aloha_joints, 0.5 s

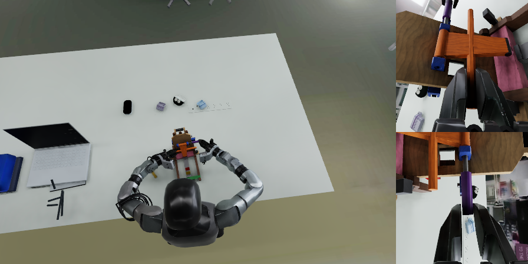R joints -50 -56 54 7 -14 -11 0, 366 -71 101, 67 68 -31, 41 2 91, 12. L joints -49 57 -59 23 -1 -37 -8, 331 62 69, 49 -82 -30, -61 -8 -79, 9. Camera 24 -35 1083, 38 -3 -93, -7 -100 0
[-0.856, 0.987, -1.036, 0.404, -0.026, -0.654, -0.132, 0.11, -0.867, -0.976, 0.948, 0.125, -0.243, -0.190, 0.003, 0.15]

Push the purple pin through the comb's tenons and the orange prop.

[-0.862, 0.978, -1.036, 0.436, -0.026, -0.679, -0.135, 0.00, -0.857, -0.960, 0.947, 0.058, -0.263, -0.123, -0.021, 0.09]
